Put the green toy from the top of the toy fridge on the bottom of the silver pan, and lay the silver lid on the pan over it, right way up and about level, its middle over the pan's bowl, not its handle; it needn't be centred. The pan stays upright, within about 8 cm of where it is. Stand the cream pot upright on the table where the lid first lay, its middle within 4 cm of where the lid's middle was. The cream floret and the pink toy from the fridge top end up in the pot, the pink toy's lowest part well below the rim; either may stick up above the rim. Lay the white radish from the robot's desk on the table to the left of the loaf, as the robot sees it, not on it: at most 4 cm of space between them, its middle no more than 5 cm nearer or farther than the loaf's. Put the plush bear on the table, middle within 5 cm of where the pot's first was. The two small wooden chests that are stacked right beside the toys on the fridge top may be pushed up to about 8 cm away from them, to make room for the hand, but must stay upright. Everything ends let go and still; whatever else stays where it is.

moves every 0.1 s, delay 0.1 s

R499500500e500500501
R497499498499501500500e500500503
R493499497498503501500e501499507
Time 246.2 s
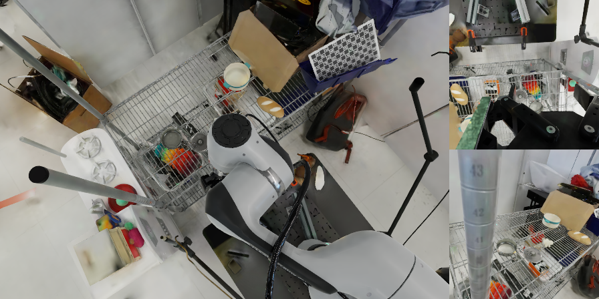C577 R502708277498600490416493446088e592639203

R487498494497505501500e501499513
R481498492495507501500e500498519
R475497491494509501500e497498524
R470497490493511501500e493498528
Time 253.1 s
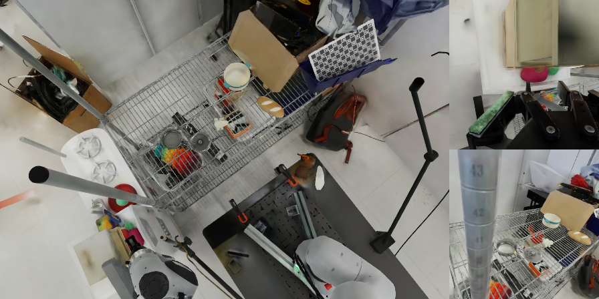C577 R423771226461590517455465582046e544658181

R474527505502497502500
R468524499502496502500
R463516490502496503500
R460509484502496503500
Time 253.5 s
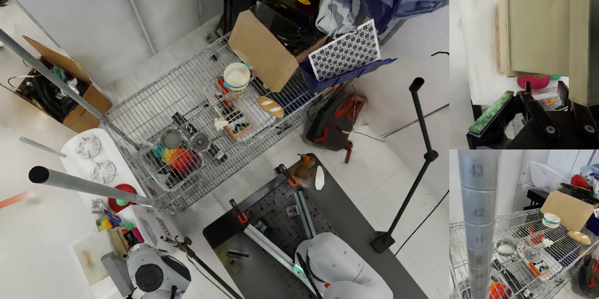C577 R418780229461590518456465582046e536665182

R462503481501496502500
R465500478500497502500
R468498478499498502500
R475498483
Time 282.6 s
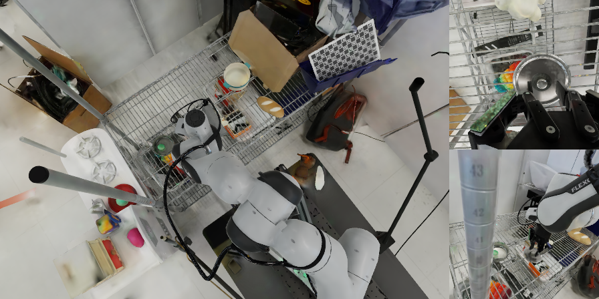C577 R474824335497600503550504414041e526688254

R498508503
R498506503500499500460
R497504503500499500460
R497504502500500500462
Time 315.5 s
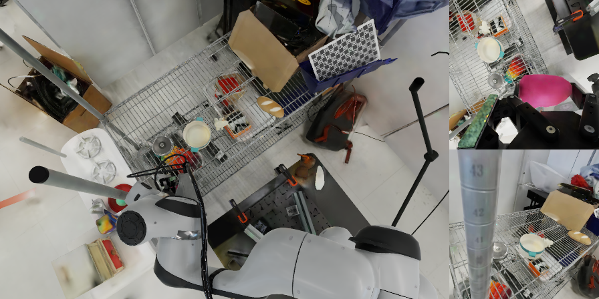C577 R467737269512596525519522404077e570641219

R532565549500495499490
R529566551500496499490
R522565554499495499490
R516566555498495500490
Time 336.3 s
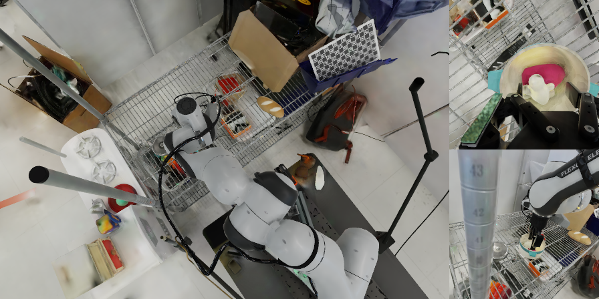C577 R470818341500600500504500400068e524691254

R502436497
R525440488498508499500
R548451480497516499500
R570472472496523498500
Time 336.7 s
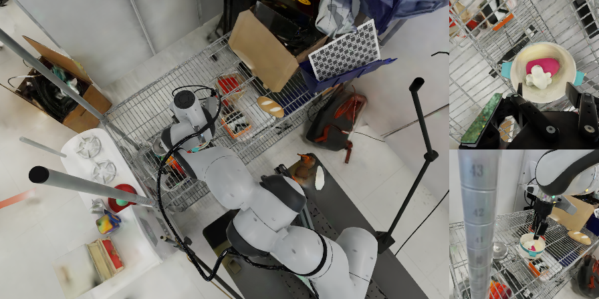C577 R472802342500600502500502400068e527682250

R582488466495527498500
R585497464496529498500
R584499464497530499500
R581499465498530500500
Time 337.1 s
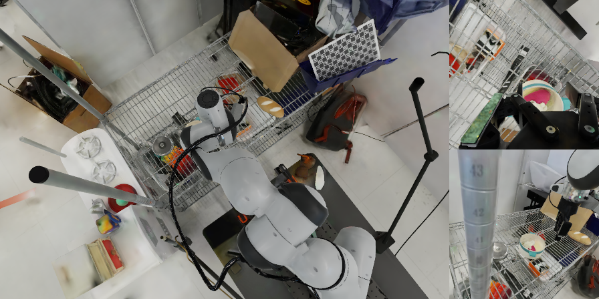C577 R496797335505600497473499404068e534668244

R578497466498530501500
R576496467499531502500
R575495469499531502500
R574494470499531503500
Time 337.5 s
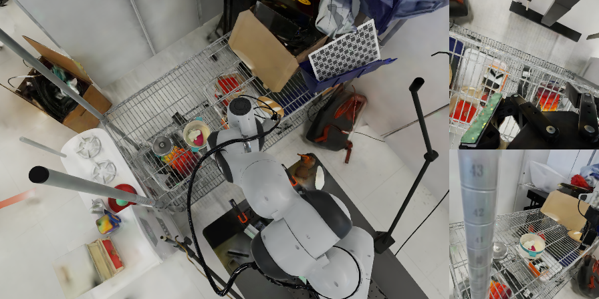C577 R523798326507600493445498417068e541659240

R573494471499531503500
R572494472499531502500
R571494473500531502500
R571494475500531502500
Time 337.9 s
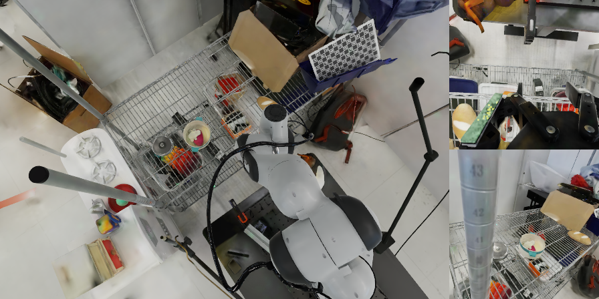C577 R549798317506599489421498438068e551652238

R571495476500531501500
R572496477500530501500
R572497479501530500500
R570502478501530500493
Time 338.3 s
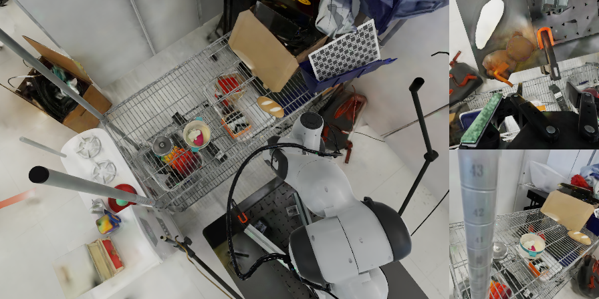C577 R574798307503599485406498466068e560647238

R569507477501530500493
R562512479501528499487
R556515482502526499493
R544513489502521499491
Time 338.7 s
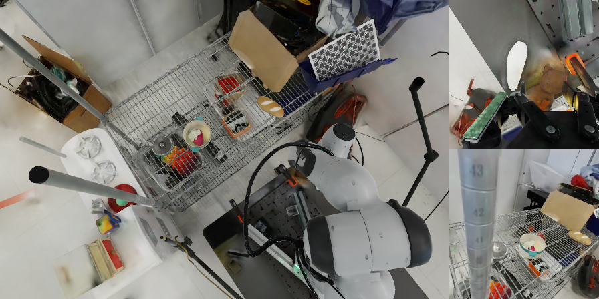C577 R594801296499598482400499496057e567646239

R536512495502516498500
R524508503502508498500
R516504509503503497500
R510502512503500497500
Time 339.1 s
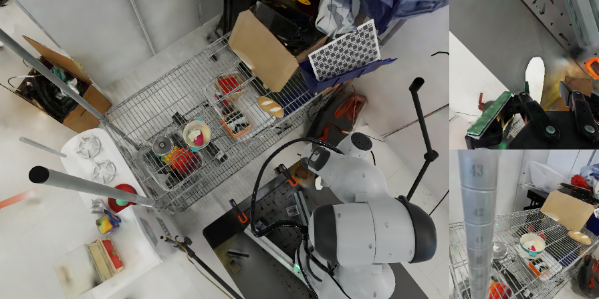C577 R603804290496598482401498513050e570646243

R507501513503499498500
R507501513503499498500
R508501513503500498500
R508500512
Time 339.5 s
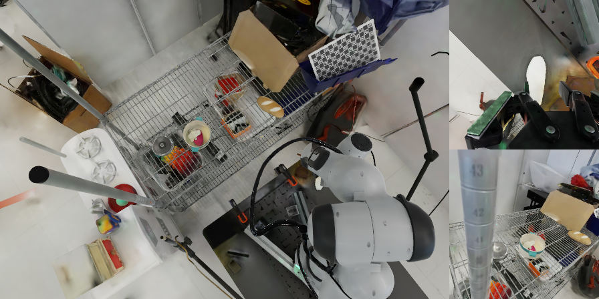C577 R603805291496598483401499513050e569647243

R506500509
R504499507
R501499504
hold
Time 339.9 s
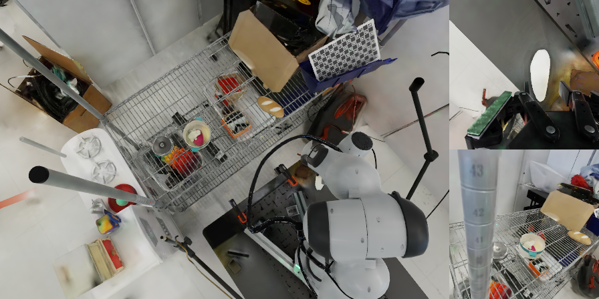C577 R605805293498599484401500513050e568648245

hold
R498500499
R498500498
R498500498
R498500498
R498500498
R498500498
R498500498
R499500499
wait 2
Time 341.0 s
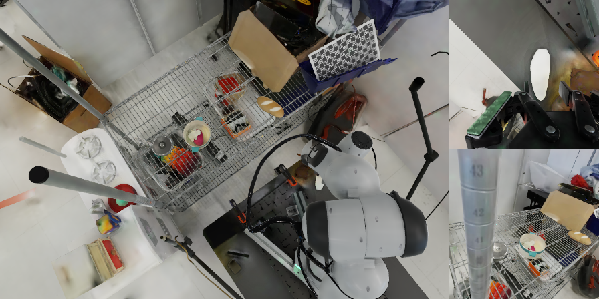C577 R605805293498599484401500513050e567648245

hold
R499510497
R498519495499500501500
R501519495
R506520497499499497500
R509519500500499496500
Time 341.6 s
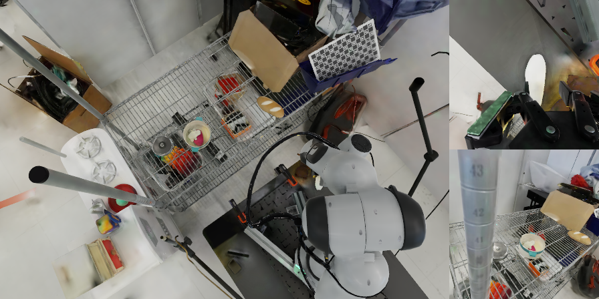C577 R603809291494598483401496514050e567650248

R508519501500499496500
R509518501500499496500
R510515501500499496500
R510514502500499496500
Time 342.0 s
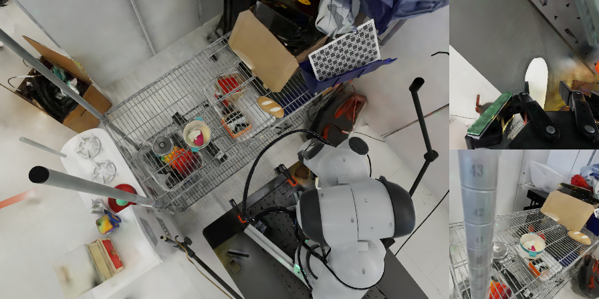C577 R602813290494598483401496514050e566653252

R509513502500499496500
R509513503500499496500
R509512502500499496500
R509510503500499496500
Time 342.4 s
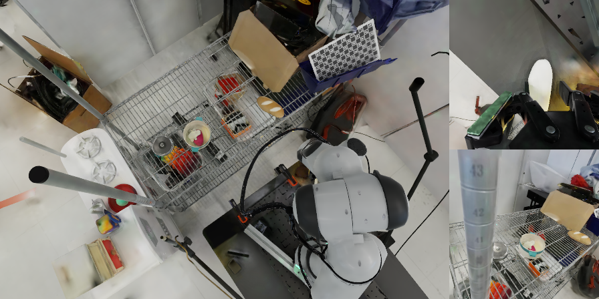C577 R602817289494598482401496514050e564655255

R509507503501499496500
R509505504501499496500
R509503504501499496500
R508503504501499496460
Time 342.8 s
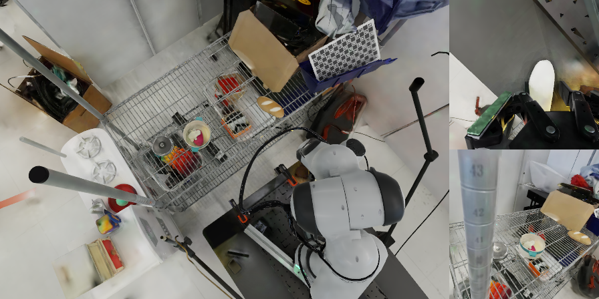C577 R603818289494598482401496514050e564656257

R508502504501499496460
R507502503500499497460
R500500500500500500463
R500500500500500500464
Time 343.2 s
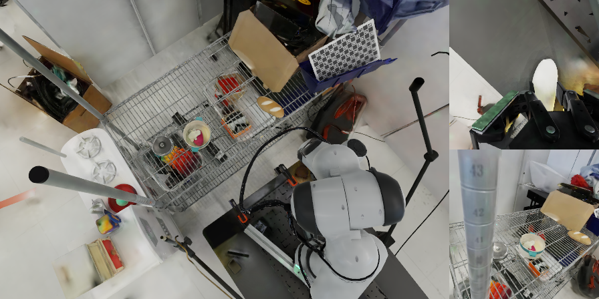C577 R604818289495598482401498515037e564656257

R500500500500500500464
hold
R500476501
R501452503
R490438512500497500490
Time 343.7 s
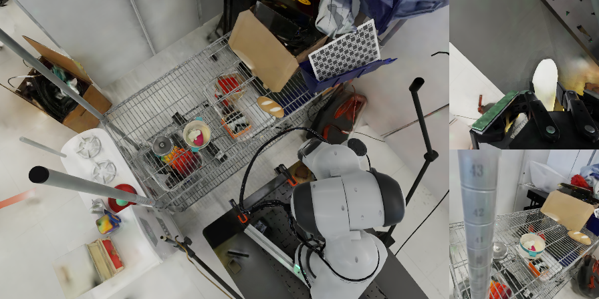C577 R606816290497598482401499513037e565655255

R472435518501495503490
R455456521500492504490
R450478522499490504490
R456492524498488502490
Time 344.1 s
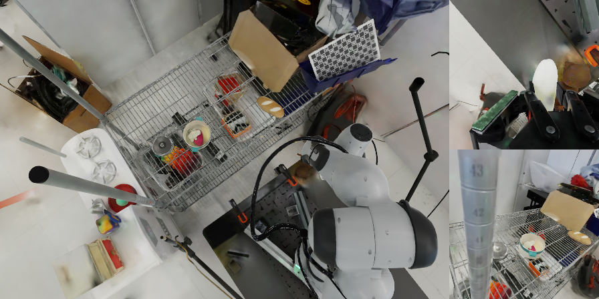C577 R602799298499599484400500505037e569646240

R473496519498490499490
R477498523498489497490
R479500526498488496490
R477502531498486496490
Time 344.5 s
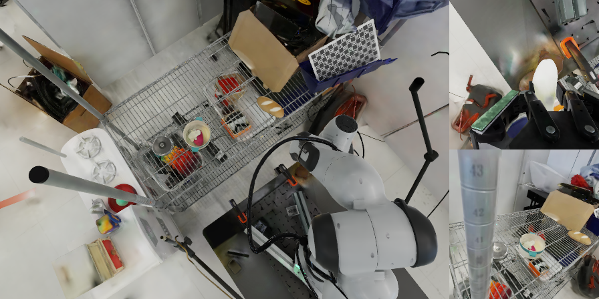C577 R590797305498599484400497494037e568646240

R482503526498488496490
R481504528498488496490
R479504530498487496490
R475504534498486496490
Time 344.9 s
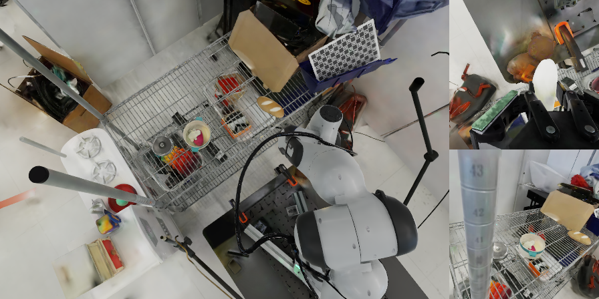C577 R583797314502599485402499481037e562649243

R480504529498488496490
R479505530498488496490
R478505532499487496490
R474505536499486497490
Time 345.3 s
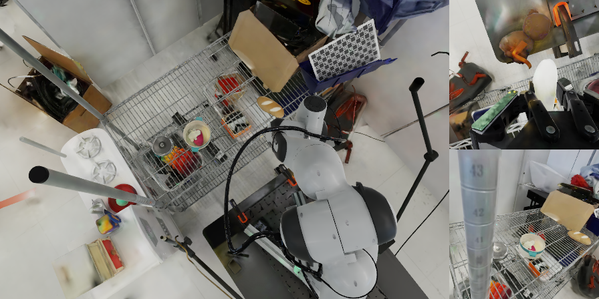C577 R575798323506599485405501468037e556653246

R479504530499489497490
R478504531498488497490
R477505533498487497490
R473504537499486497490
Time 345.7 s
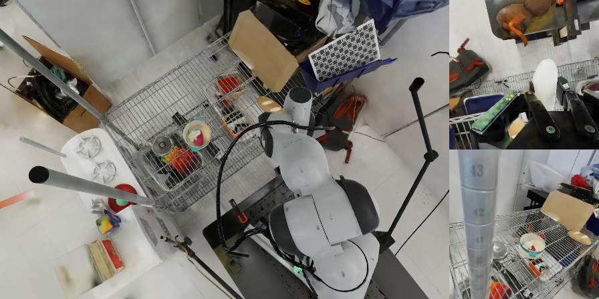C577 R567798332509599487410503456037e551658250

R479504531499488497490
R478504532499488496490
R476504534499487496490
R473504538499485496490
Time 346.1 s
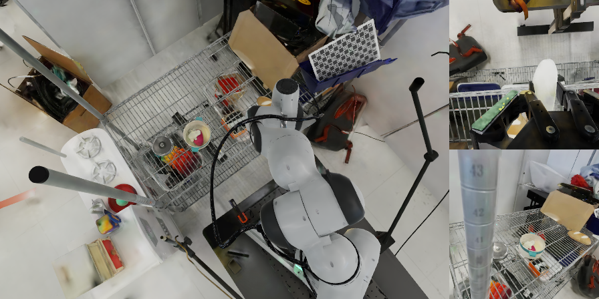C577 R559799341511599489416503445037e547663253

R479503532499487496490
R480507533499487495490
R479510534499486495490
R476512538499485494490
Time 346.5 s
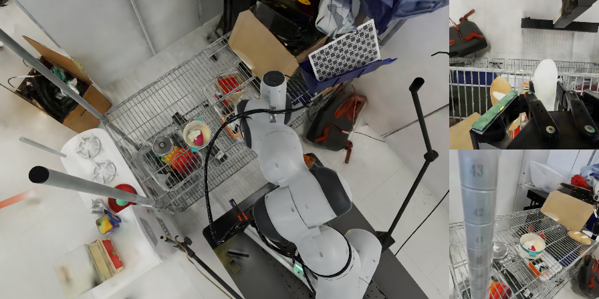C577 R551800350513599491424504435037e543669257

R481510532499488495490
R484518531499492495490
R485525531499496496490
R484531533499497496490
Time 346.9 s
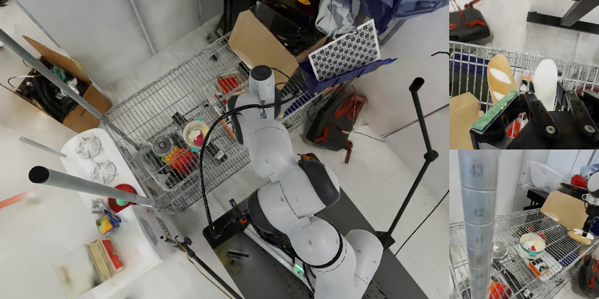C577 R544804358515598492431505428037e541676262

R487527528499499496490
R489531523499500497490
R489531519
R489530516
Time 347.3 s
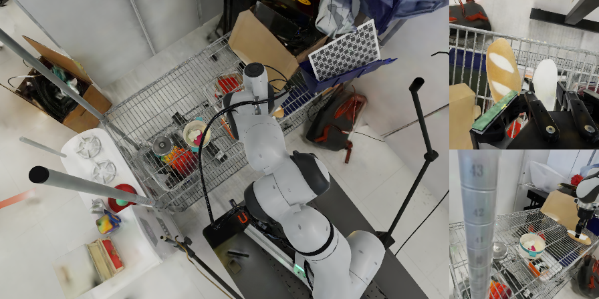C577 R542813364517598492433505426037e539686268

R490526514
R491522513
R492516511
R493513508
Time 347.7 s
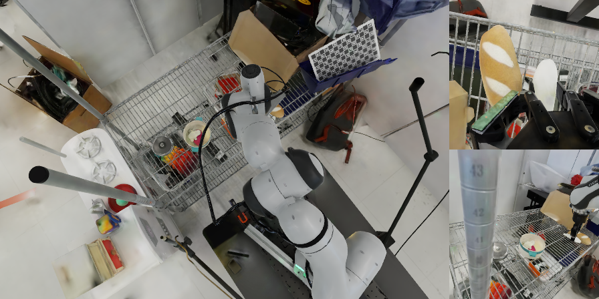C577 R540821367517598491434505425037e539693271

R494510506
R495509505
R495509504
R495509504
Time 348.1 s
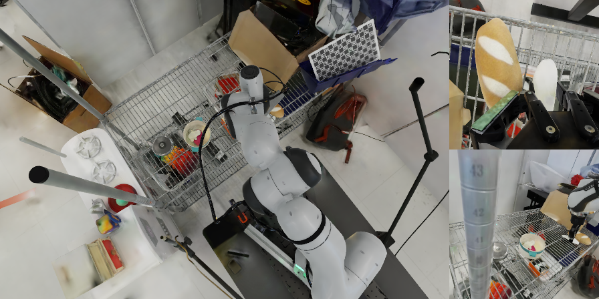C577 R540825368518598491434505425037e539697273

R495509504
R495506504
R495503504
R495501505502502498514
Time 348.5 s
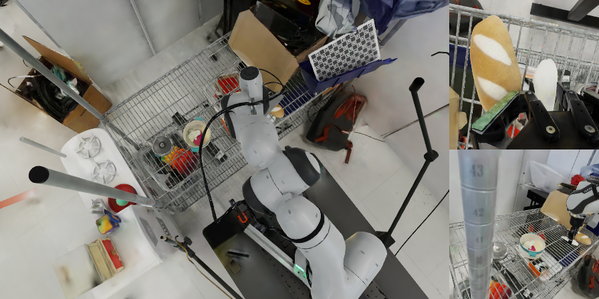C577 R540827368518598490434505425037e539698273

R495500505502502498511
R495500505502502498511
R496500504502502498505
R497500503
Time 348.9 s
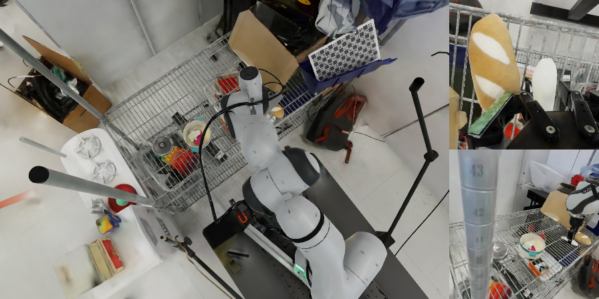C577 R539827368518598491433505426048e539699274

R498500502
hold
hold
R503499500
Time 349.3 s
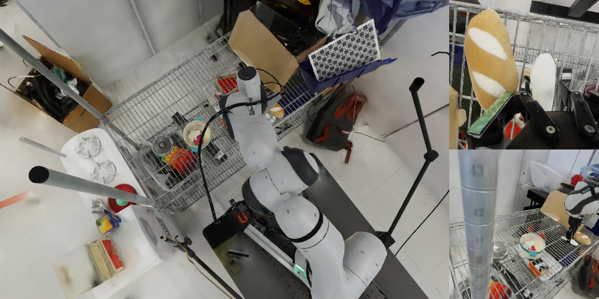C577 R538827369518598492432506427048e538700274

R504499500
R504499500
R503499500
R502499500
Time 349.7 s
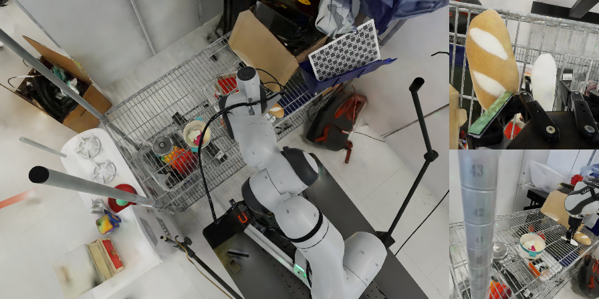C577 R538827369519598492432507427048e538700273

hold
hold
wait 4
R501488499
R500476499
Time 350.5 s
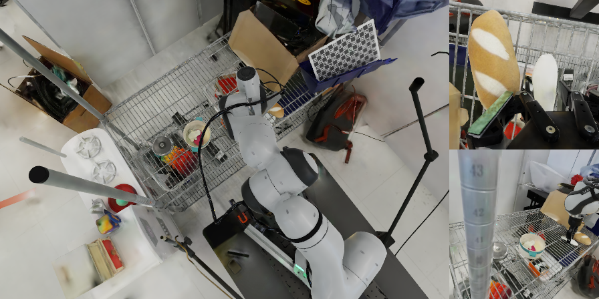C577 R539827369519598492433508426048e538699273

R500454498
R498434495
R507425482498506503500
R516424469499512504500
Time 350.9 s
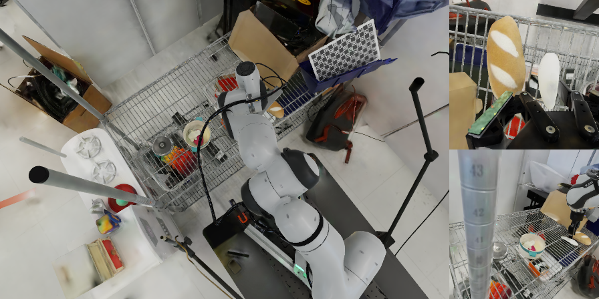C577 R539817372522597494433510426048e538695271

R534444449500523505500
R546465433501530505500
R553482422502535506500
R553491420504537507500
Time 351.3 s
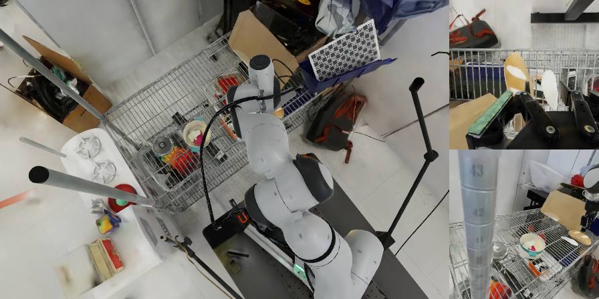C577 R550800363520598492419512443048e540679263

R550493418505538508500
R548492418505538508500
R542494417505538508500
R537497415506538509500
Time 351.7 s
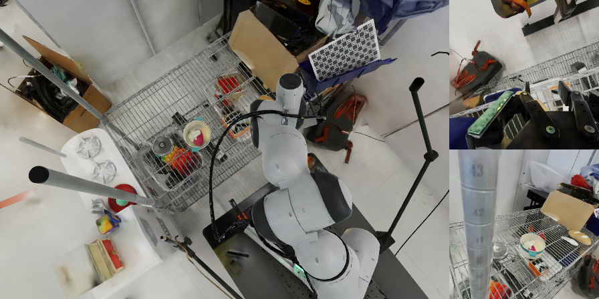C577 R570798343516598491403513478048e544665253

R530503413506538509513
R524508411506538509513
R517510417506535508517
R512511424506531508507
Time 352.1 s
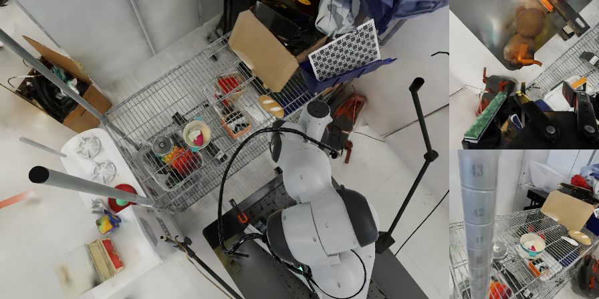C577 R583799321510599492402511518060e551655244

R505509439505525508509
R502507452504520507500
R497503470503513506500
R493501484502507505500
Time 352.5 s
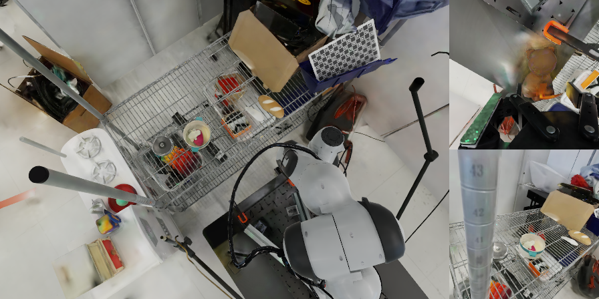C577 R588802303506600495409507541070e557649238

R491500492502504505500
R492500496502502504500
R493500497502501503500
R494500497501501503500
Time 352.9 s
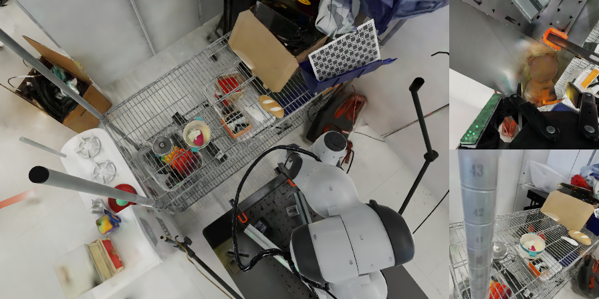C577 R588802301504600495411505545070e560647237

R495500497501501503500
R496500498
R498500499
hold
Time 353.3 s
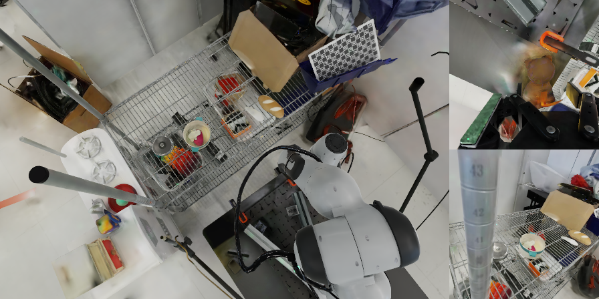C577 R587802300501600496412503547070e562646237

hold
hold
R502500501
R502500501
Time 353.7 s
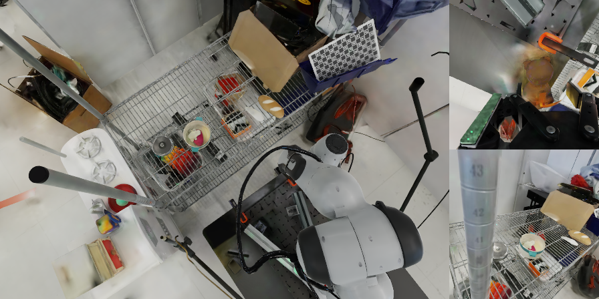C577 R586802300500600496412502547070e563646236

R502500501
R502500501
R502500501
R502500501
R504510505500499499500
R506518508500498499500
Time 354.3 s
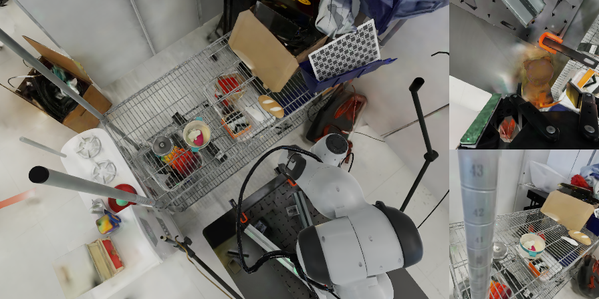C577 R586802300500600497411502546070e563646237

R507518508
R507521506
R504522504
R502519503
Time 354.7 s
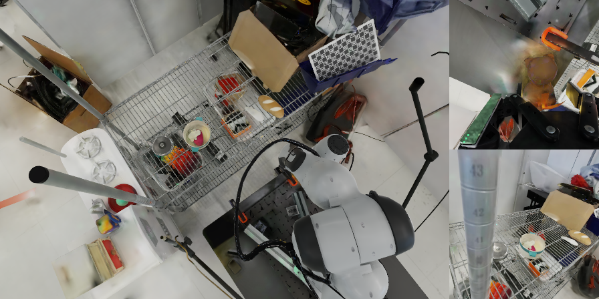C577 R587807302499600497411500545070e561649242

R502518503
R501517503
R501516503
R501515502
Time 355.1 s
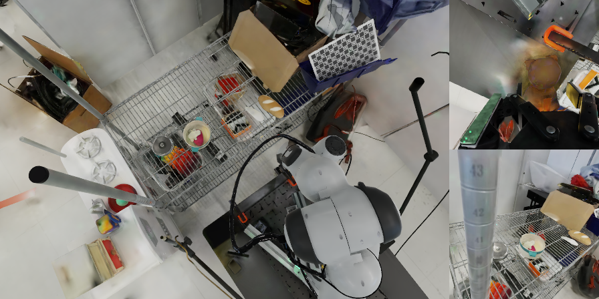C577 R588811302500600497411501545070e558652246

R501513502
R501513502
R501513503
R501512503
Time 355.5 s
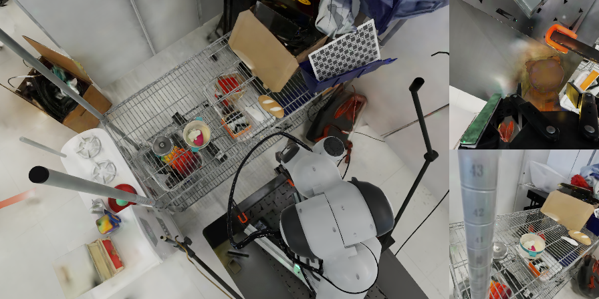C577 R588813301500600497411501545070e556654249

R501510503
R501507502
R500506502499500499460
R500505502500500499460
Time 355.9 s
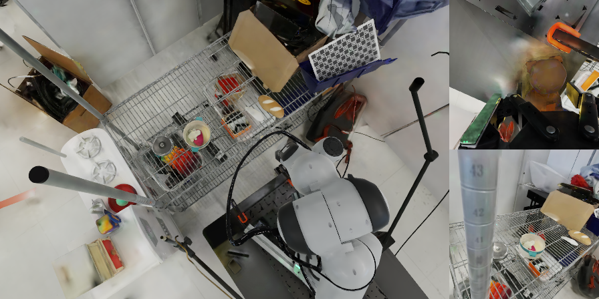C577 R588815302500600497411502545069e556655250

R499505502500500499460
R500504501500499499460
R500503501499499499460
R501502501499500499460
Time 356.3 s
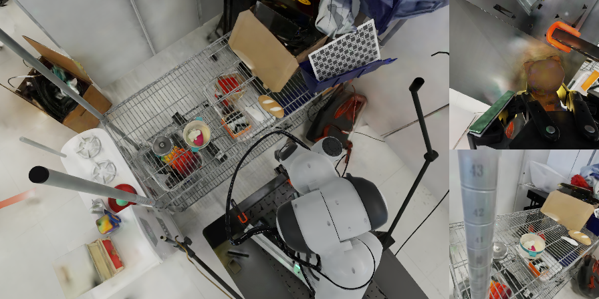C577 R588816302501600497410502544044e555656251

R501502500499500499460
R500501499499500500460
hold
hold
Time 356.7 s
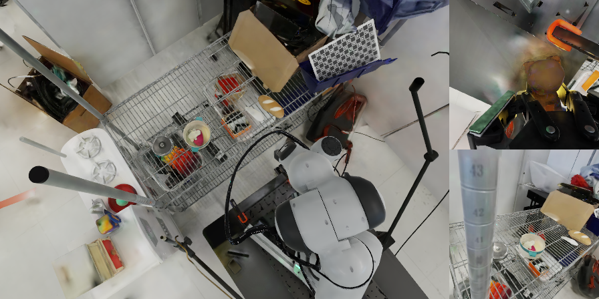C577 R588816302501600497410503544044e554657251

hold
hold
hold
hold
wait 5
